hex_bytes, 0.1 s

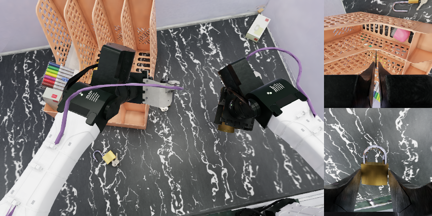R 190 628 187, 4 96 28, 97 3 -24, 48. L -88 557 285, 32 77 55, -5 59 -81, 3. Camera 753, -1 94 34, 100 1 0

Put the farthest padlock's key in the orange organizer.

7FD92285C8608B96E1FA37907E99017F97F07F6FFF
